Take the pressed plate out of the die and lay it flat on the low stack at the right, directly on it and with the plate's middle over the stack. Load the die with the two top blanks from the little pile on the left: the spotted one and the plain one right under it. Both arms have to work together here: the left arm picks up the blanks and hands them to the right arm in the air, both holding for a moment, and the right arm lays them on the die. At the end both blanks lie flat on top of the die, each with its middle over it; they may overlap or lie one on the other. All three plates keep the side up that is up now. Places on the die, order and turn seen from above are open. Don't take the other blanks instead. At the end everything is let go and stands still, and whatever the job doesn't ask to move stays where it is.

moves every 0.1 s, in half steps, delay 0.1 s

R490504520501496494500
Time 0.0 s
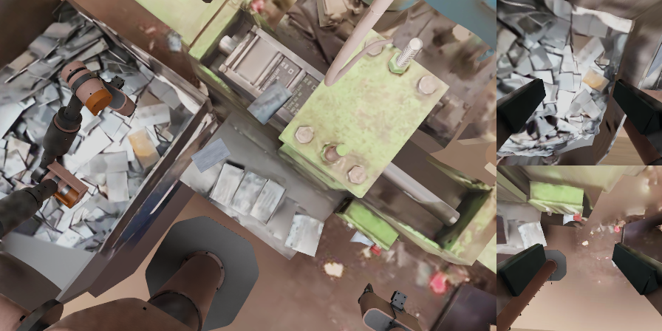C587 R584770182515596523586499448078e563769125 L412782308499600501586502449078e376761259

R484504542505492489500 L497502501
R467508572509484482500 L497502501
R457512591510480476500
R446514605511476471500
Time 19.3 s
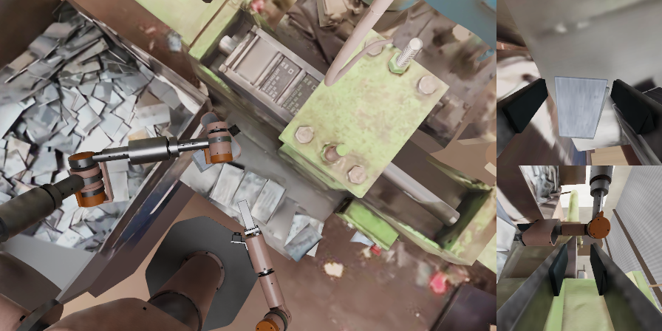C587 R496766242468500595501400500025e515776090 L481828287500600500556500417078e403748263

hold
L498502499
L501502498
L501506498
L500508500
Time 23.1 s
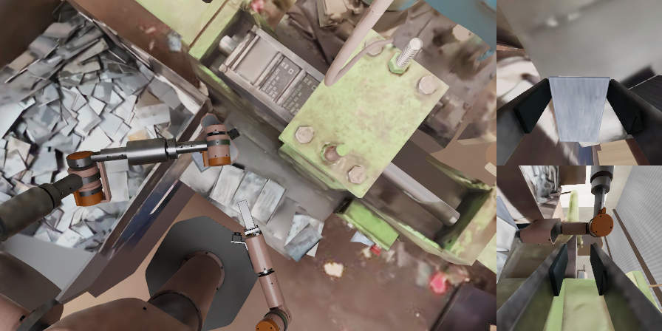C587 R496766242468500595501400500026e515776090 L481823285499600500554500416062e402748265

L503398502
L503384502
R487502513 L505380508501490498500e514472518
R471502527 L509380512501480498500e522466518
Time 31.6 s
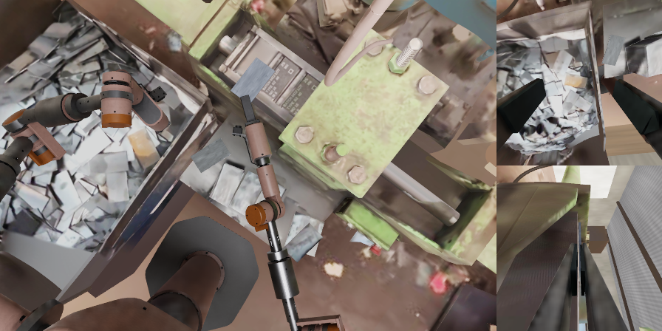C587 R498770310474500597500400500002e534765158 L440767298500600500566500425078e372736285

R501508498
R500510500
R500508500
R500500500
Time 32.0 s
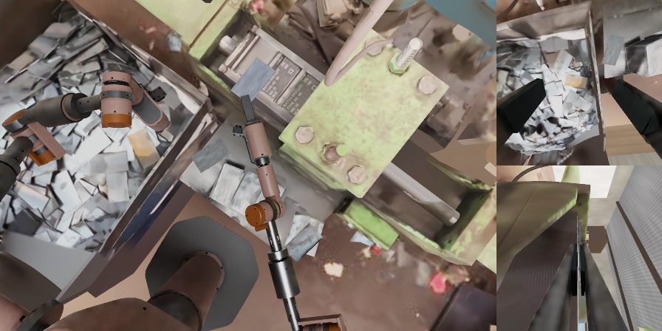C587 R498770310474499597500400499002e535764158 L440767298500600500566500425078e372736285

hold
hold
hold
hold
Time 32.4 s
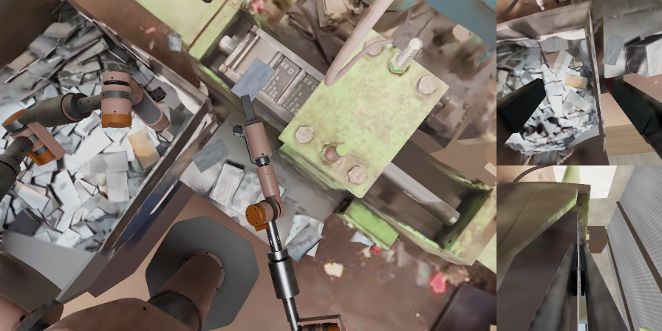C587 R498770310474500597500400500002e534764158 L440767298500600500566500425078e372736285

R500502500500500500514
R500500500501500498514
R500500500501500498505
hold
R507498478
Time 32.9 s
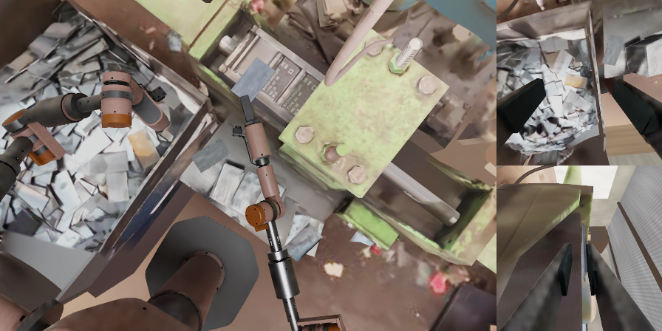C587 R497771310473501596500400500015e534766155 L440767298500600500566500425078e372736285

R512498458
R516498432
R519500413
R512498397
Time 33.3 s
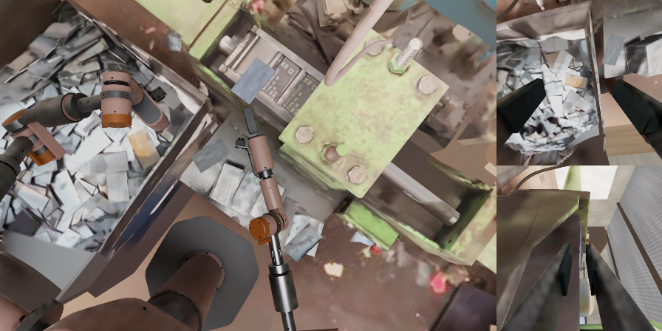C587 R500770297473500596499400500015e531771143 L440767298500600500566500425078e372736285

R504496387501498503500
R492494377501496503506
R487494374500496500506
R483492372 L518512494500500500494
